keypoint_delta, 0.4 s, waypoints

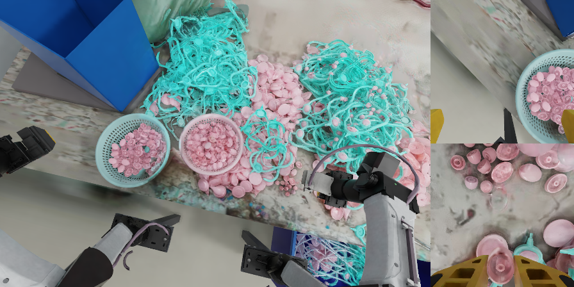R 340 660 47, -7 99 13, 27 -11 96, 17. L -434 442 107, -24 89 39, 84 -1 55, 94. Camera 752, 0 96 28, 100 0 0

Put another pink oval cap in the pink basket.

R471474513502499504498502490 L500500500499499501500499500
